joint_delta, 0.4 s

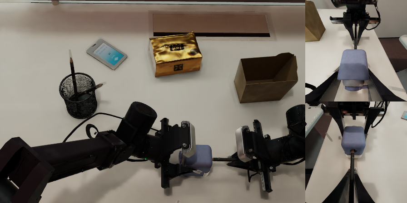R joints -5 117 75 -57 -51 -102, 346 -202 45, -4 78 -63, 100 4 -1, 7. L joints -37 122 74 7 42 32, 344 -101 51, 2 -88 -48, -100 -4 2, 57. Camera 27 4 866, 50 0 -87, 5 -100 3

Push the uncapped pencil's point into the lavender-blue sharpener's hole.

R501500499500489497493 L498500500501501499488
